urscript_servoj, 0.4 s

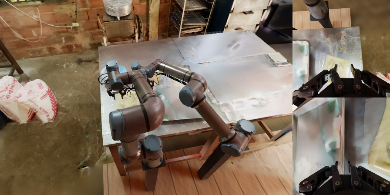R joints 127 -28 37 -82 -107 44, 600 201 46, -4 -40 -92, 7 91 -40, 36. L joints 96 -96 114 -107 -90 11, 410 487 213, 0 0 -100, 7 100 0, 50. Camera -418 432 1167, 63 -12 -76, -19 -98 0
servoj([2.2123, -0.4959, 0.6489, -1.4367, -1.8687, 0.7663]) # right
rq_move(149) # right
servoj([1.6793, -1.6798, 1.9850, -1.8685, -1.5705, 0.1842]) # left
rq_move(109) # left

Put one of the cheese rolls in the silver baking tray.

servoj([2.2098, -0.5141, 0.6500, -1.4451, -1.8482, 0.7613]) # right
rq_move(111) # left
